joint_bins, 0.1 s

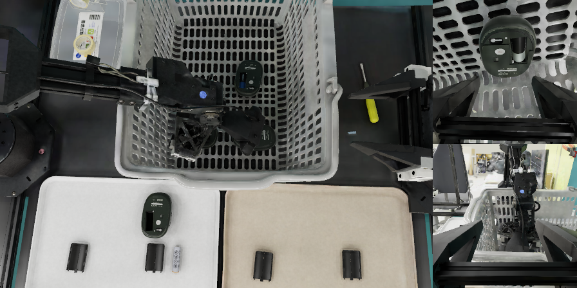R joints -1 -57 70 -1 -19 -1, 2 -185 311, 0 99 11, 100 0 3, 61. L joints 5 25 3 4 77 15, 53 80 57, 4 28 -96, -98 18 1, 60. Camera -163 -14 797, 24 4 -97, 5 -100 -3

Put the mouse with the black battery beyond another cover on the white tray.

128 128 128 128 128 128 255 127 131 127 128 126 128 255
